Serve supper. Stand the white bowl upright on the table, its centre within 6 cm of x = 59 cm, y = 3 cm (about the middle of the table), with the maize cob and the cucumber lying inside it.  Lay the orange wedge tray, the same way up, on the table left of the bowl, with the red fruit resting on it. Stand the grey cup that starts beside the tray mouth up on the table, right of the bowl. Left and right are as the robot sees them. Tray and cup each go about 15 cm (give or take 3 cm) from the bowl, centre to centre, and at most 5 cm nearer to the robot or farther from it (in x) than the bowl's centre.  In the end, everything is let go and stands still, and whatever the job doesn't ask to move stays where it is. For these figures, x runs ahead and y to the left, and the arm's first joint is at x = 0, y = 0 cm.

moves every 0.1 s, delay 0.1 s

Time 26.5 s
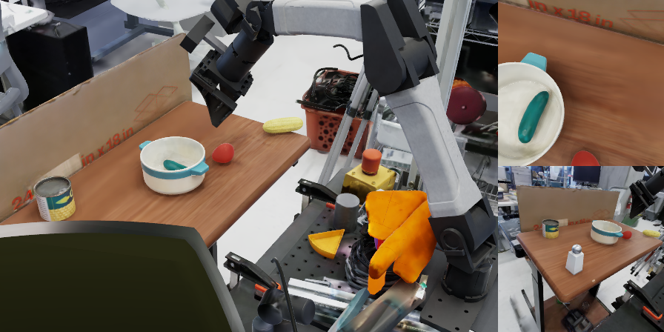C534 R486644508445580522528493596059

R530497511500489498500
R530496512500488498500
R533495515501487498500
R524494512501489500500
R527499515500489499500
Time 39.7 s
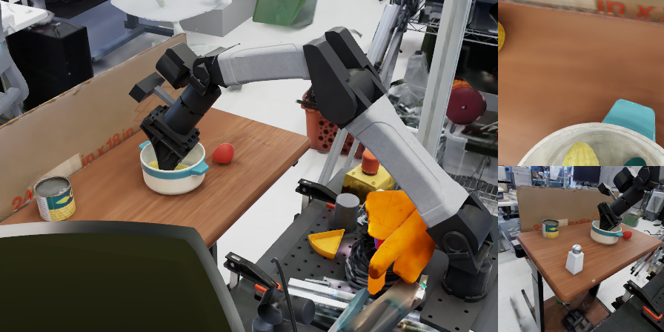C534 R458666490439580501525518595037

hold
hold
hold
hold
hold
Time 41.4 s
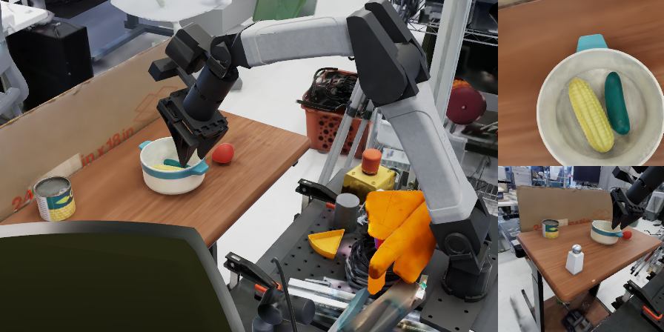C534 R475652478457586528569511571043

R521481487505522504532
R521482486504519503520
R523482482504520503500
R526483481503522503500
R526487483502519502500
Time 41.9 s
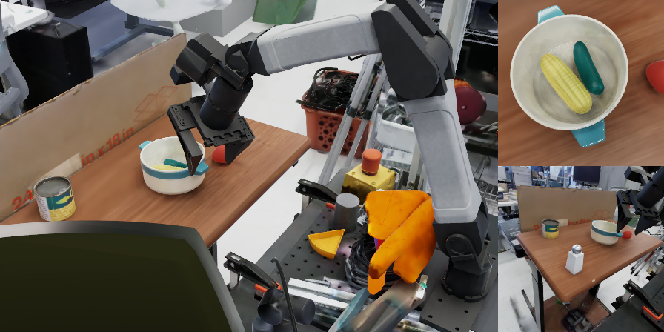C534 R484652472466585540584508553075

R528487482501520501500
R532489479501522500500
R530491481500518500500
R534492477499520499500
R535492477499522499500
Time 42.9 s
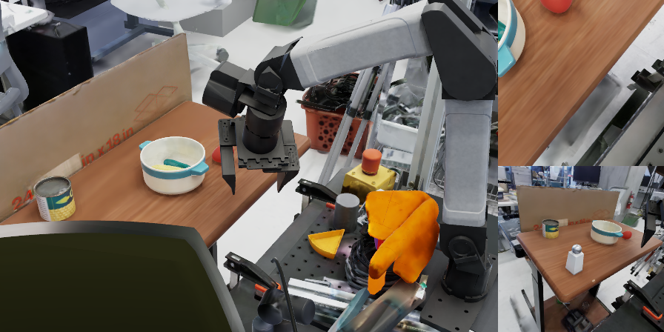C534 R504653457491588547599504511075

R533503478499522500500
R529502482499518500500
R527503483499518500500
R522503486500517501500
R521504485500516502500
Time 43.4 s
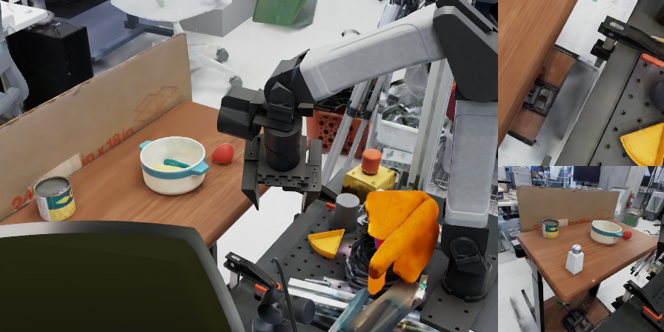C534 R514657450505589546599501489075

R519503486500513501500
R516501489500511502500
R512499492500510503500
R510498493500508503500
R508497492500507502500
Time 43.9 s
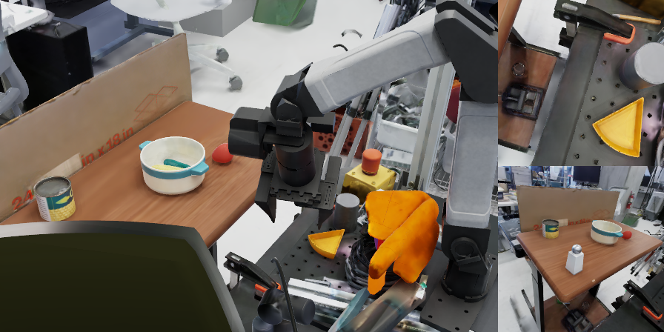C534 R520661446513589543596499474075

R508497492500506502500
R508497491500505502500
R510498492499505502500
R507496493499503502500
R504494495
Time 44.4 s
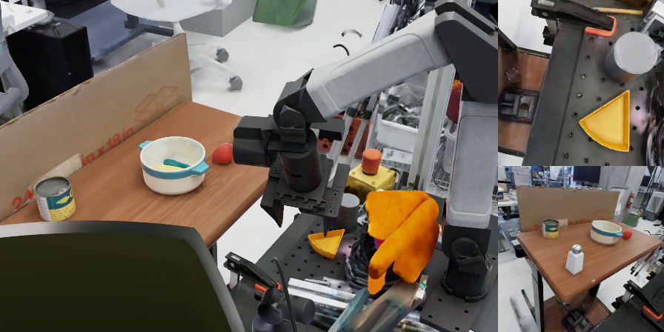C534 R523663445517589543594498466075

R502493495
R501494495
R501494495
R502494495
R502494496
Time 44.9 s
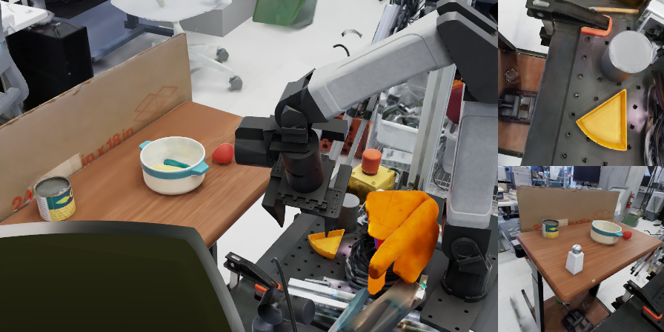C534 R523663444516589542594499465075

R501497497
R501500498
hold
hold
hold
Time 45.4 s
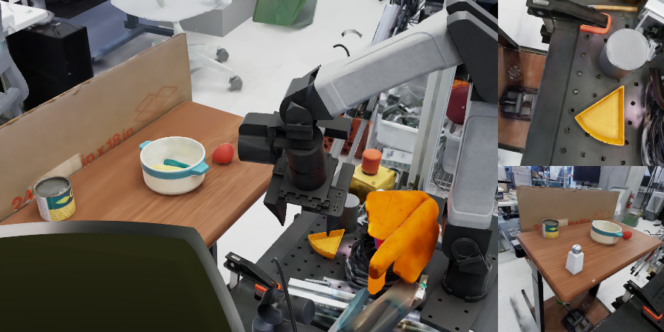C534 R524661443515590542594501466075

hold
R506503511
R511507522499501500500
R515512533499502501500
R514514540
R509514538501498504500
R502510530501496504500
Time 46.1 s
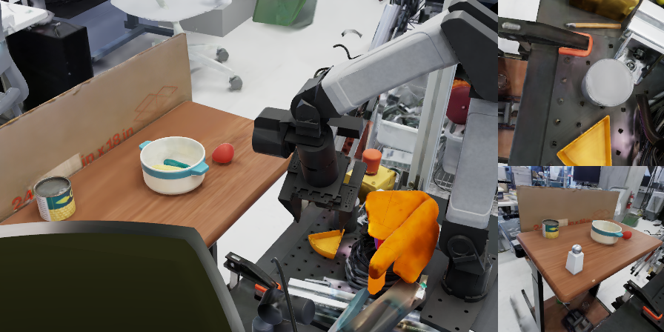C534 R531666452520590538592497460075

R497512517503496504500
R494514508504496503500
R497517502505497502500
R497515501505498501500
R497513504506499501500
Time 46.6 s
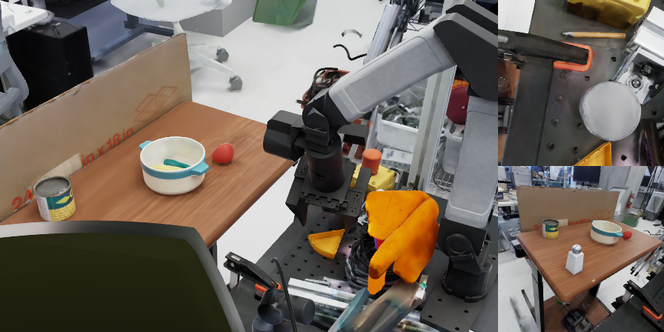C534 R534672455518590539593498462075

R495508507505500501500
R496508507505501500500
R496508506504501500500
R498510505504501500500
R499511504504501499500
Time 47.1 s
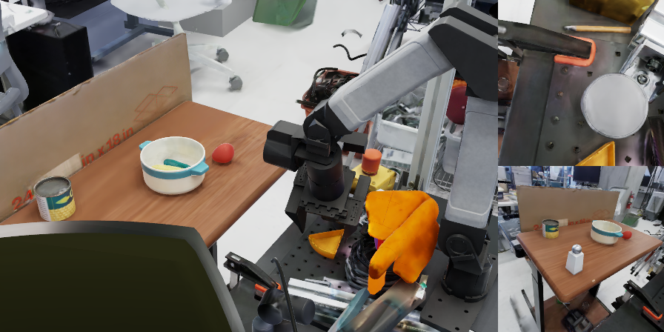C534 R533675454516590541593500463075

R499511505504501499500
R498508505503500499500
R498505506503500500500
R498503506503500500500
R498502506503500500500
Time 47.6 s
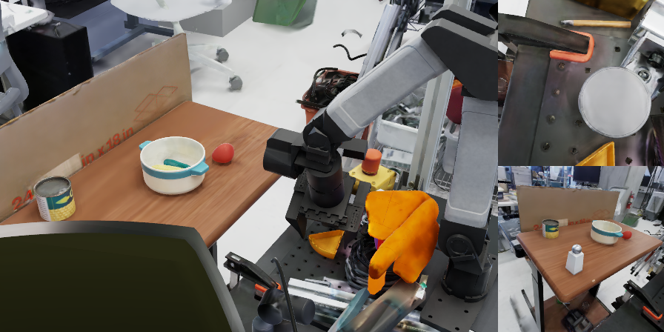C534 R534677454517589542593500463075

R499502506503500499500
R499502506
R499502505
R499501504
R499500502
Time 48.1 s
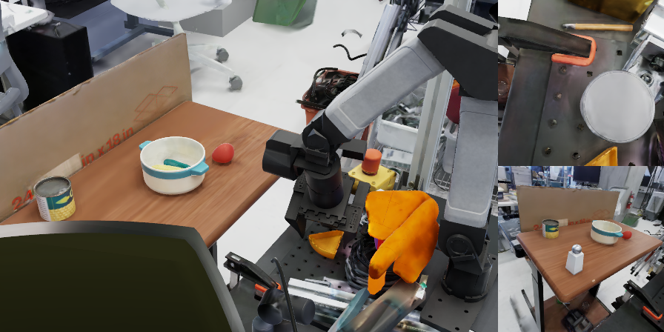C534 R534678455517588544593500463075

hold
hold
hold
R499500500500500500462
R500499501500500500461
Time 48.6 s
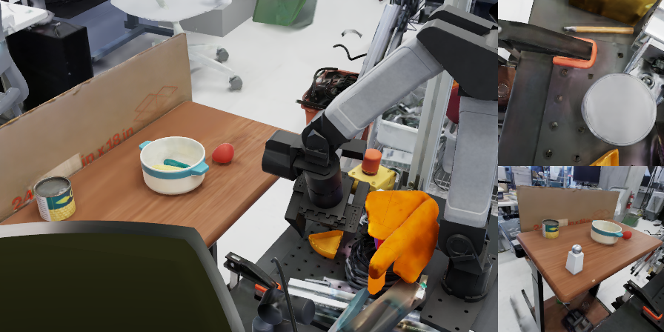C534 R534678456518588545593500463068

R500499501500500501475
R500500500500501500483
R499488500500499500483
R498476499500496500483
R491466498500489500490
R484459498501482501490
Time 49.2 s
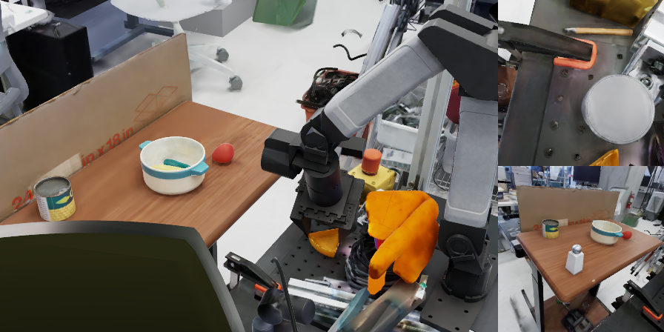C534 R533676456517588545593500464054

R473465498501478500490
R467475499500476499490
R470484499500480498490
R469491499499481497490
R465494499499482497490
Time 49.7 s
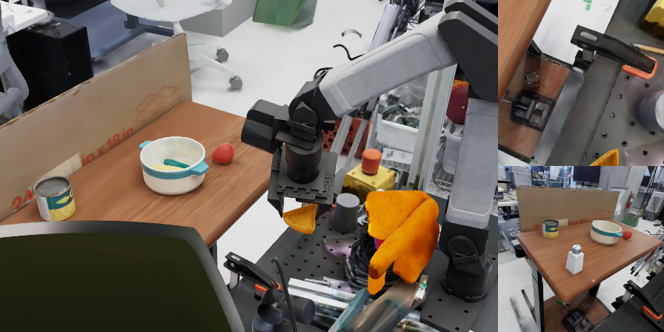C534 R520665456503587550599502489054

R458493500499481498490
R453492501499481500490
R453492501499481500490
R453493500499481500490
R467495499498485500490
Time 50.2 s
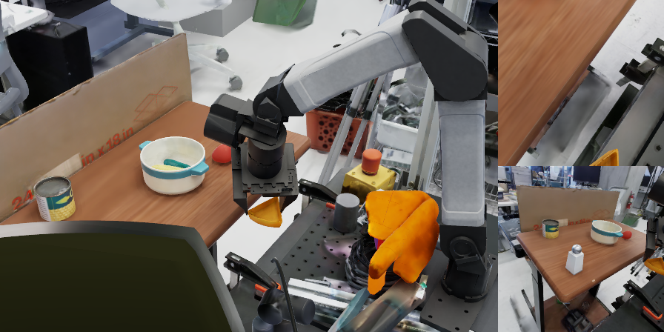C534 R504663457495586551600500509054

R467495498498485500490
R464495499498484500490
R455494500498482500490
R467496497498485500490
R468496497498485499490
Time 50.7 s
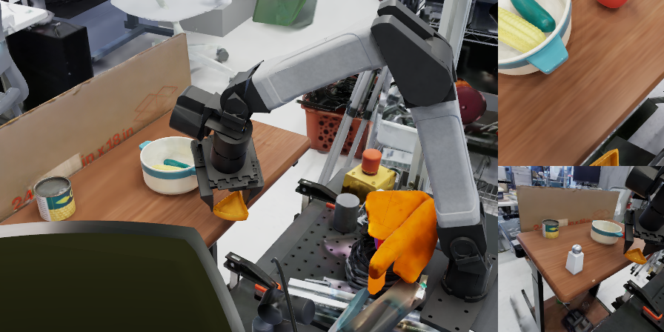C534 R488661459486586549596501526054

R467496497498484498490
R458495499499482499490
R470497497498485499490
R473498496498485498490
R469497497498484497490
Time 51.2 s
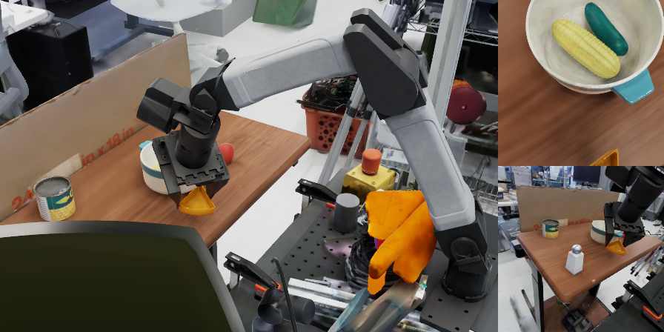C534 R474660459477585547591502542054

R459496498498481497490
R472498496498485497490
R475500495498484496490
R475502495498482495490
R467502497498481496490
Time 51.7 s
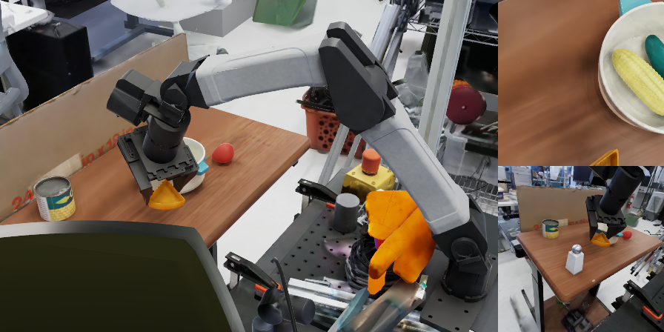C534 R459658461468584544582502556054

R466506496498479496490
R472509495498479495490
R480510494498481495490
R491516494498484494490
R499520493497487494490
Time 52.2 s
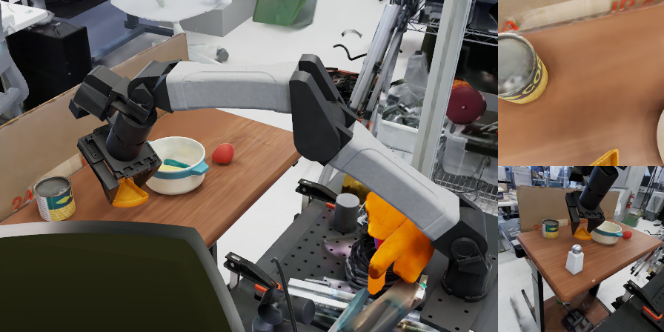C534 R443659462459583537569502572054

R502521494497489495490
R500519495498491496490
R499517497498492497490
R498517498498494498490
R498517498498495499490
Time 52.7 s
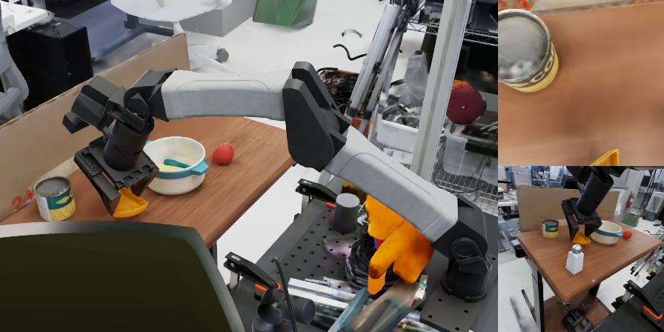C534 R443664461459585533562500579054

R497515499498496500490
R498515500498497500490
R498512500
R499510500
R500509500
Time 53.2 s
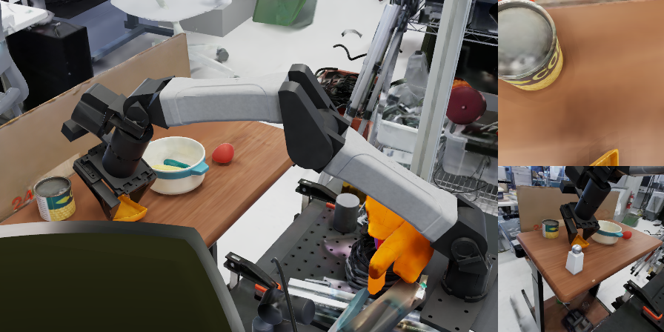C534 R442667460458585531560500580054

R501509500
R502509500
R502509500
R502509499
R501506499
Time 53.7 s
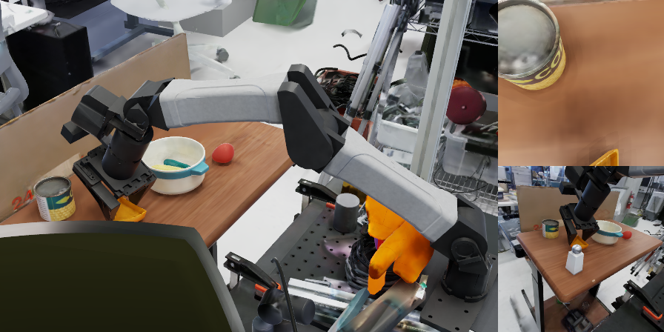C534 R442668460458586530559501581054

R501503500
hold
hold
R500501501500500499519
R500501501500500499519
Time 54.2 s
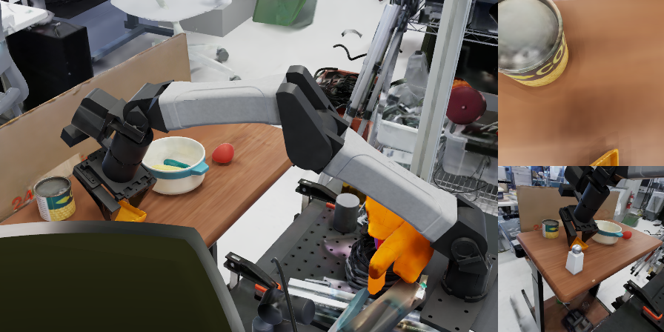C534 R442669460458586529558501581055

R500500501500500500517
R501497501
R501494501
R501494501
R501494501
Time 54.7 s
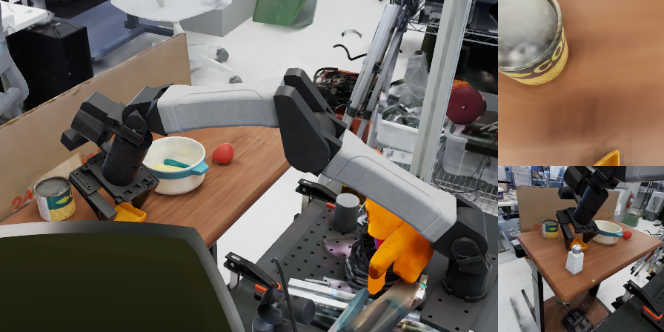C534 R442671460459586529558501582072

R500493500
R500481501
R501469501502500502500
R505448502503497504500
R507430504504495507500
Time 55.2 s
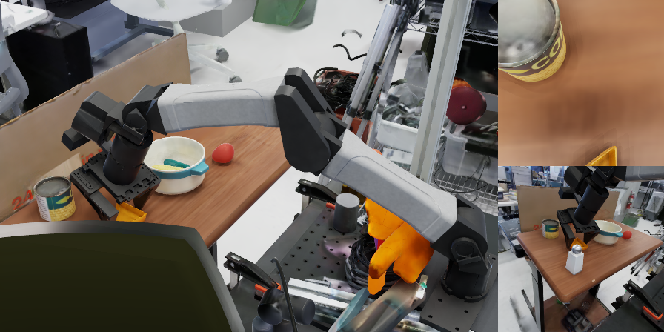C534 R442670459460587528558500582072

R519424516505491509500
R531427527505487510500
R535448533504487508500
R528466537504487507500
R521480533503487506500
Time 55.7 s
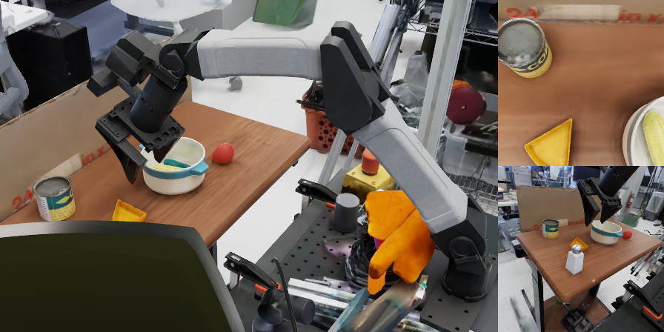C534 R455647468451583527550500587072

R511491517502489504500
R512490514501489503500
R514484515501488504500
R521479522501487504500
R517478520502491504500
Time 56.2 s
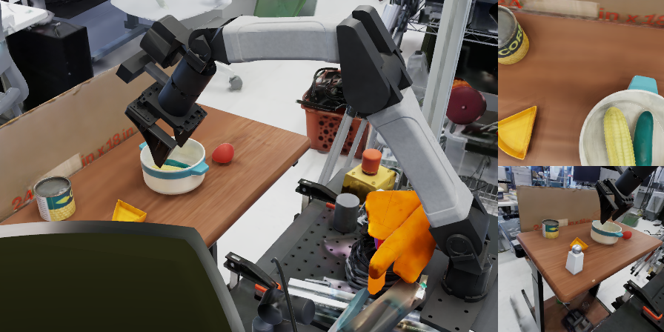C534 R464646477449583521539501592072

R520480523501492502500
R523485519500490499500
R527488518499488497500
R519487512499490498500
R522489517500490498500
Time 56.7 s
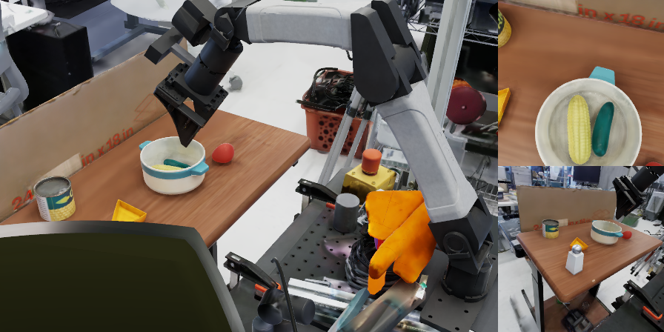C534 R474642489447583517532501595072

R524494518499489497500
R529499521498488495500
R521501515498491496500
R521513515498491496500
R521525512497490496500
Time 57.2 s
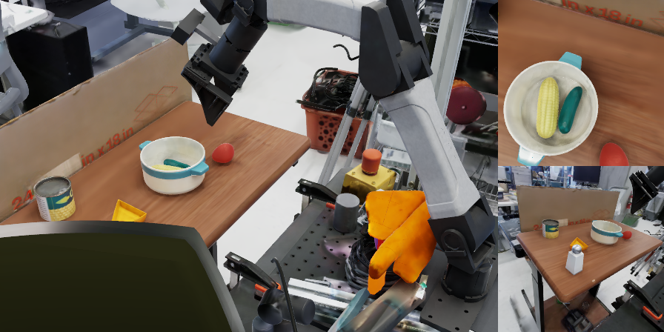C534 R484638499447584513524500597072

R519530511497490496500
R518531510497491496500
R515527511498492497500
R510524509498493498500
R505521506498494499500
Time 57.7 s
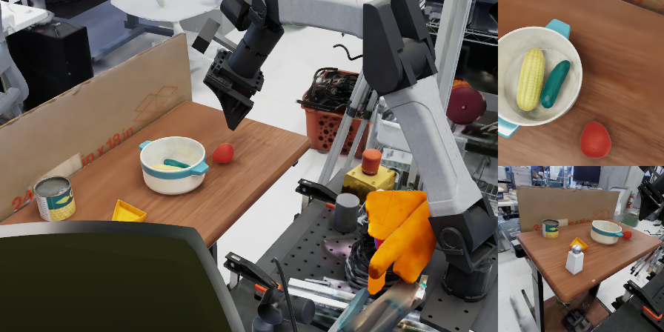C534 R492644504449586508515500599072

R503520505498495499500
R502519504498496499500
R502518504498496500500
R502518505498497500500
R502518505499497500500
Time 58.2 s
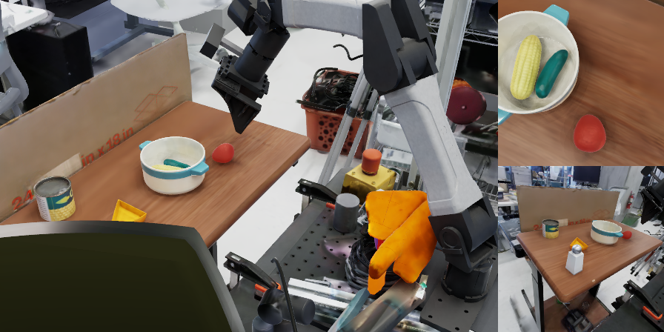C534 R495647506449586505510501599072

R501516505
R499514503
R497511502
R496509502
R496509502
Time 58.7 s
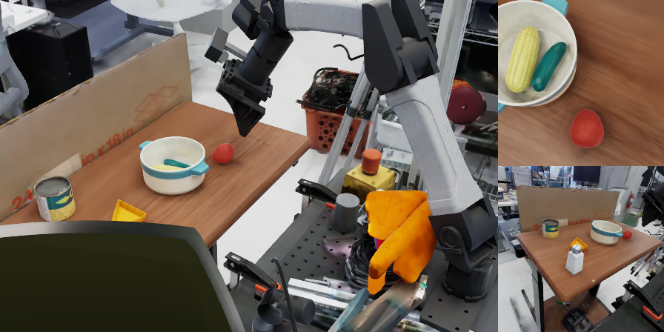C534 R496649507449586504509501600072

R497509501
R498507501
R499503500
hold
R499498500
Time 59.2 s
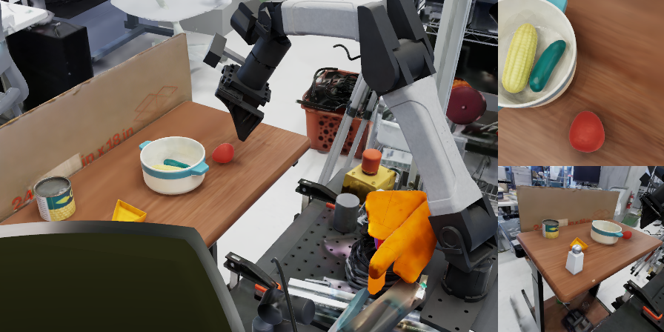C534 R496652507449586503508502600072

R500498500
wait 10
R493505501
R486511503500499501500
R479520505
R474525507
R472526505500499501500
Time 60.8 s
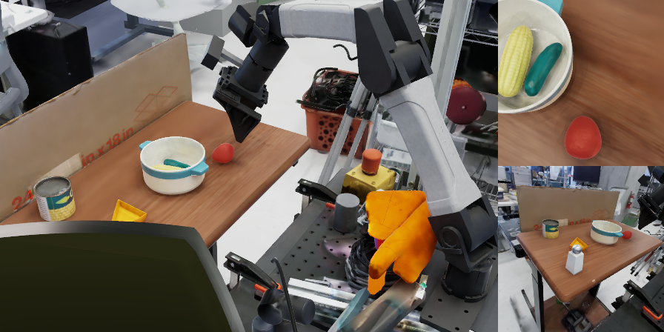C534 R493655509449586503508501600072

R478517503
R484513504
R489510505501501503500
R491511506501501503500
R492515503
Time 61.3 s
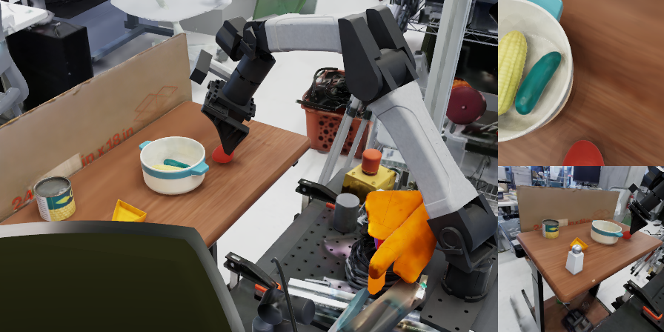C534 R487661510447585502506501600072

R495518500
R497519499
R498520499
R498520498
R498519498
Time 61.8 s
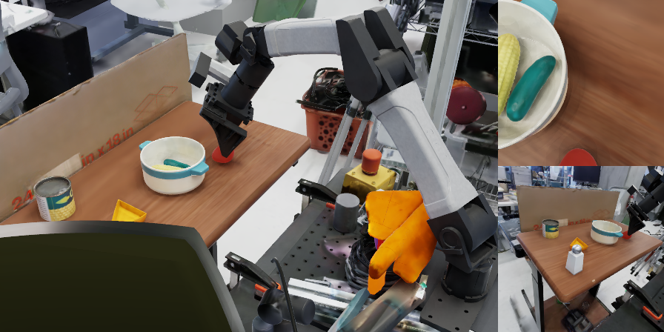C534 R487663510446584503505500600072

R498516498
R498513499
R498511498
R498511498
R498511498
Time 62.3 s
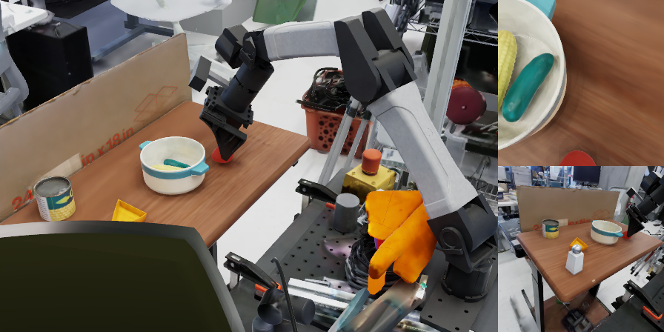C534 R486665510446584503505500600072

R498511497
R499509497
R499505498
R498501499
hold
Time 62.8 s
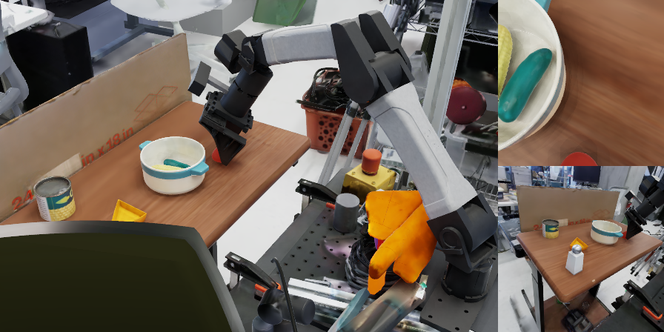C534 R487668510447585502507502600072

hold
hold
hold
hold
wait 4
R500499500500500500460
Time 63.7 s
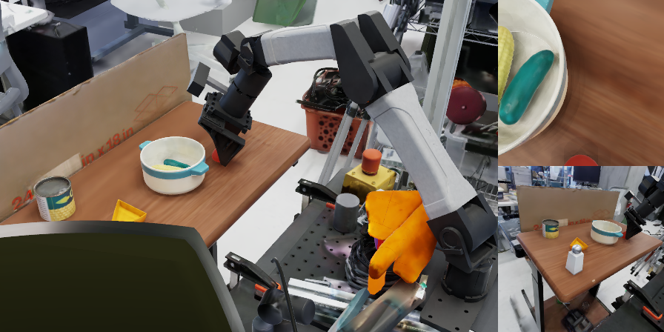C534 R486668510447585502507502600072

R499499499500499500460
R499499499500499500468
R499499499500500500488
R500487499500500500491
R500475499500500500492
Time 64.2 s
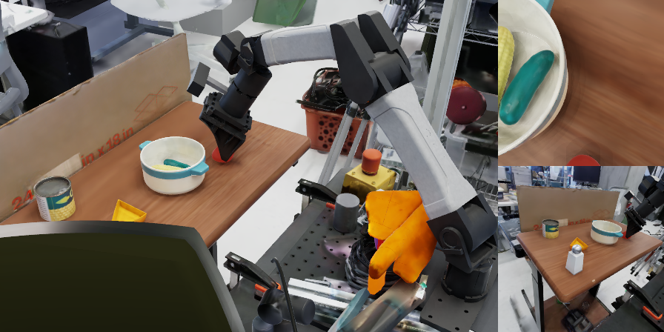C534 R486668510447585502506502600035

R501455497500500500492
R503439494500501500490
R496440477499502500490
R490446460498503499490
R483461450497504498490
